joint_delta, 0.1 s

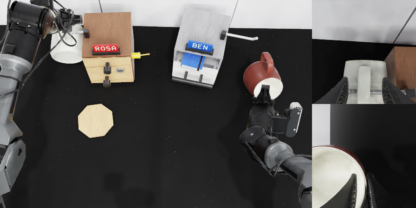R joints 15 97 -37 68 -36 36, 390 -316 64, 75 -35 -55, -60 -1 -80, 10. L joints -13 120 -124 12 62 -17, 551 226 207, 61 4 -79, 5 -100 -1, 38. Camera 22 -14 884, 40 -1 -92, -2 -100 0

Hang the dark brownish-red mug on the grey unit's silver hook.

R510571394555416512490 L500500500500500500501
